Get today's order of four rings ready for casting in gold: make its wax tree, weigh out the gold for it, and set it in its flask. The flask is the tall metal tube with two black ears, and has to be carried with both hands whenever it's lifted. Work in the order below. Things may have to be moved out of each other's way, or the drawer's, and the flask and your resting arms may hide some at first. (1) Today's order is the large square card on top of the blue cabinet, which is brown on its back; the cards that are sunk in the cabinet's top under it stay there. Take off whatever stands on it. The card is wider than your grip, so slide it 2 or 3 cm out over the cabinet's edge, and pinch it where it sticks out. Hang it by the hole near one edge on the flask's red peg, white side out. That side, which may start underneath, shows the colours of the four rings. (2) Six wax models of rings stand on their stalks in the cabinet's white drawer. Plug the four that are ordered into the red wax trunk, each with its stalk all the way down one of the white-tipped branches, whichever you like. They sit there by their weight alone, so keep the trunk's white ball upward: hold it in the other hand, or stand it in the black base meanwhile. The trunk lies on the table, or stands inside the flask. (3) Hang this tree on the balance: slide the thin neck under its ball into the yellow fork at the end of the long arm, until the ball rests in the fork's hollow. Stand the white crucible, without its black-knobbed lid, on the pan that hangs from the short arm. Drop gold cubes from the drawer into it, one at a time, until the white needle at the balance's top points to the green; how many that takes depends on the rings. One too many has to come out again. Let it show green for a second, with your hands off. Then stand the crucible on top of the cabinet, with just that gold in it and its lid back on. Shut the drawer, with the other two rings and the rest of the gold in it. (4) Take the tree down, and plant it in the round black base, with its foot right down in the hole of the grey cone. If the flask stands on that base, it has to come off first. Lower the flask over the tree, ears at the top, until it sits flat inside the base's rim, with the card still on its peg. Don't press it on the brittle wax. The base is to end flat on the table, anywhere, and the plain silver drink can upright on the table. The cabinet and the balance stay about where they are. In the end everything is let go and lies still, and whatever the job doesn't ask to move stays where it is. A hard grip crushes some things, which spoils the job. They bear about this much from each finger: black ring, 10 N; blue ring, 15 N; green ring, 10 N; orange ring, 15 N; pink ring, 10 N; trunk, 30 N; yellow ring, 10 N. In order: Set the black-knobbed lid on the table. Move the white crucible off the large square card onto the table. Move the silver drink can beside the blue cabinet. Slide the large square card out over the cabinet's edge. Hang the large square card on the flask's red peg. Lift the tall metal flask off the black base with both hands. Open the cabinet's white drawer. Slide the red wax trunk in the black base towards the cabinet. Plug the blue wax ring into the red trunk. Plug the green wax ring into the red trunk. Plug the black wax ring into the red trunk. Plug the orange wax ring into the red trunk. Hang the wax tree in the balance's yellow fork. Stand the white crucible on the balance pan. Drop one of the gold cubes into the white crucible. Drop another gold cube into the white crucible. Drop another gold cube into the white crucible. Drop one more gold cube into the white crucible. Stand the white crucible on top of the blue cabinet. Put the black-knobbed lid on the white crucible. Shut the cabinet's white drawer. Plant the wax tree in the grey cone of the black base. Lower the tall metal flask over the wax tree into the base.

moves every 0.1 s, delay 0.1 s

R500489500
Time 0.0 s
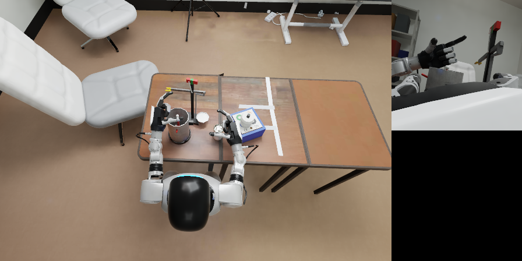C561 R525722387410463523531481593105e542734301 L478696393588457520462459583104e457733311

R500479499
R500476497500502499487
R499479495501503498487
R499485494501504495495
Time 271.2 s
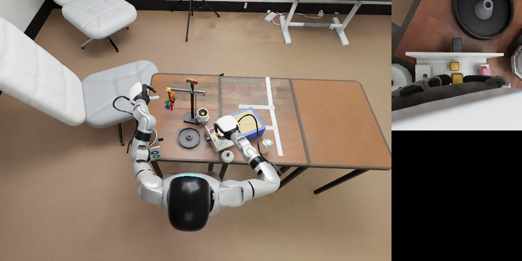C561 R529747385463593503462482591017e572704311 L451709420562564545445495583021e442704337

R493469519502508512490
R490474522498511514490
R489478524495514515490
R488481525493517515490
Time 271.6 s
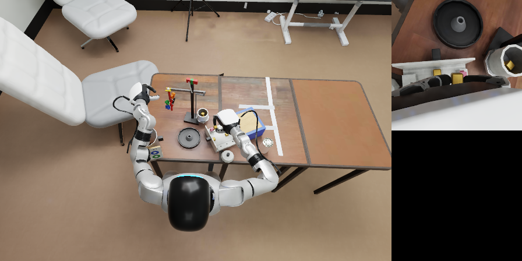C561 R525738391450586507473477594017e570705314 L451709420562564545445495583021e442704337

R489484525491518513490
R488487526490519512490
R489491527489520511490
R490495525490519508490
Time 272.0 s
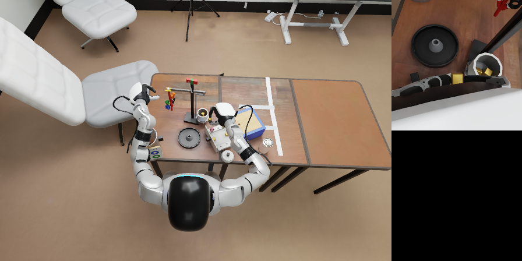C561 R518733400437577509495484599017e564707323 L451709420562564545445495583021e442704337

R495502523490519505490
R493507517492516503490
R497509516494515501490
R497509515497511499490
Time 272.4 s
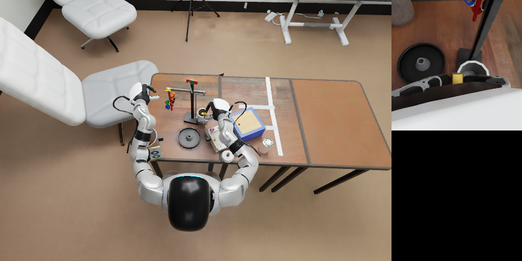C561 R513734406433573513515496599017e554707331 L451709420562564545445495583021e442704337

R494507514500506498490
R494504512502503498490
R496501509502502498490
R496499508503501498490
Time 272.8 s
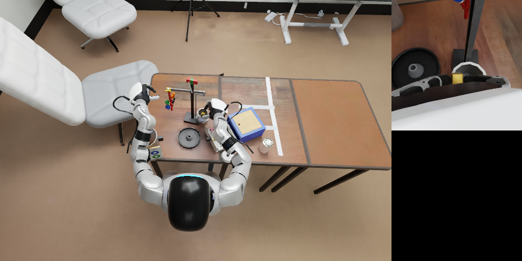C561 R510737410433573515522500597017e548708334 L451709420562564545445495583021e442704337

R496498508503500497490
R494498508503500497490
R494498508503499498490
R494499507503499498490
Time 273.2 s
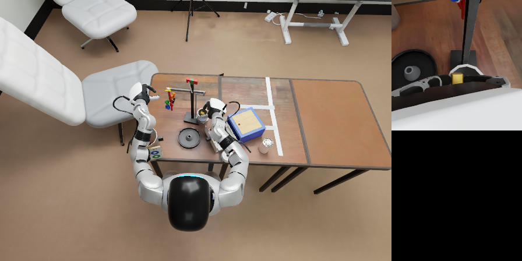C561 R509739411434573516523500597017e545708335 L451709420562564545445495583021e442704337

R495498507503499498490
R496496505503499498490
R499495504503500497490
R499495503503500497490
